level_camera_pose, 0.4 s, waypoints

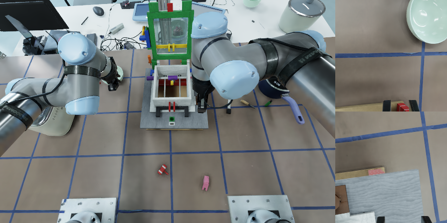R 97 540 264, 6 99 -15, -13 -14 -98, 36. L -248 544 410, -5 92 40, -8 -40 91, 19. Camera 795, -5 91 41, 100 6 0
R524635316506599485487486402036 L438636352495592540492460591019

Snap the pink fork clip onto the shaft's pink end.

R534653290500591459421475444036 L438636352495592539491461592019
